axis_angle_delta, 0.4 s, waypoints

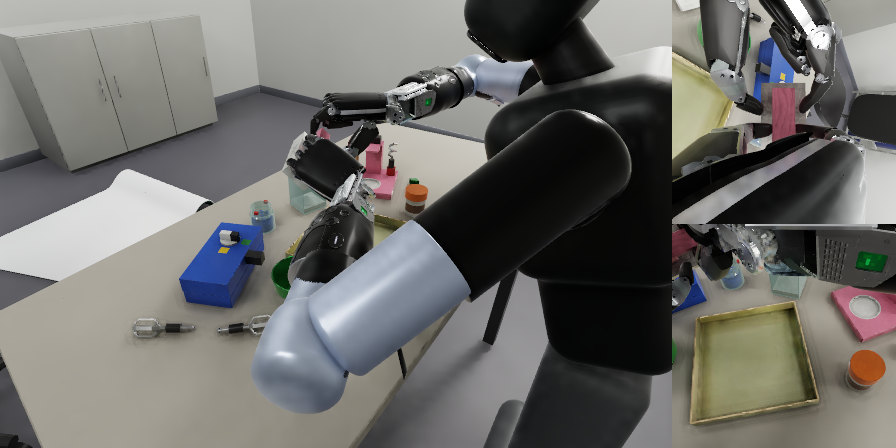R 375 80 215, 38 68 -63, 54 39 74, 21, tips 1 28 142, -8 68 131, -10 40 76, -28 43 76, -45 48 72. L 362 99 212, 78 -60 -20, 52 43 74, 35, tips -20 15 141, -11 65 128, 0 49 79, 16 48 69, 34 54 70. Camera -32 591 496, 49 -67 -56, -81 -59 0

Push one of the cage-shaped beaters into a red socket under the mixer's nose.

right position: 0.0 0.0 0.0; rotation: -0.54 -0.36 0.76 0.2; gripper: 0.0; middle: 0.0 0.0 0.0; ring: 0.0 0.0 0.0
left position: -2.4 3.4 -0.1; rotation: -0.17 0.98 0.12 0.4; gripper: 4.0; thumb: 0.0 0.0 0.0; index: 0.0 0.0 0.0
